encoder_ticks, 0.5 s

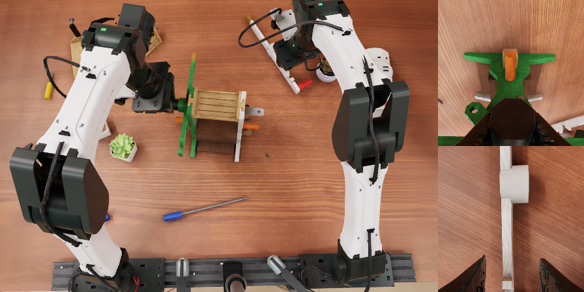R joints 9 137 119 -59 -6 -17, 507 -156 56, 20 14 -97, 43 -90 -4, 38. L joints -12 109 96 -74 18 -94, 353 125 152, -1 -32 -95, 99 -13 3, 24. Camera 27 19 880, 30 0 -95, -3 -100 -1
2155,3609,3397,1380,1977,1860,38,1908,3285,3135,1212,2252,978,24

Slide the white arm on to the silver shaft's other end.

2161,3629,3381,1399,1973,1856,37,1908,3285,3135,1212,2252,978,0
